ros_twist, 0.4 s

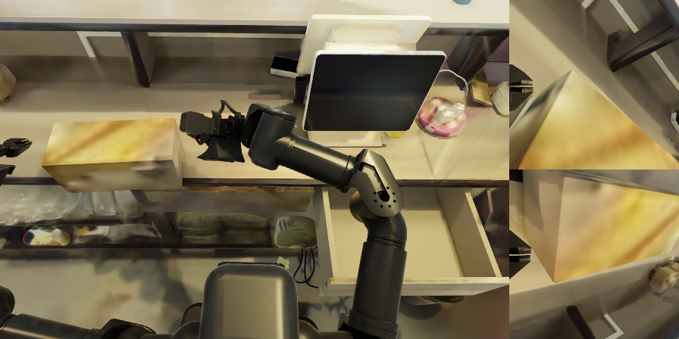R 571 153 192, 42 68 -60, 87 -10 49, 0. L 531 616 186, 70 -42 -57, -68 -64 -36, 0. Camera -2 2 958, 51 -3 -86, -1 -100 2

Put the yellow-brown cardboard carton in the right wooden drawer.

right_twist: {linear: {x: 0.003, y: 0.020, z: -0.002}, angular: {x: 0.02, y: -0.03, z: 0.03}}
right_gripper: {position: 0.000}
left_twist: {linear: {x: 0.009, y: 0.000, z: -0.004}, angular: {x: 0.00, y: 0.00, z: 0.00}}
left_gripper: {position: 0.000}
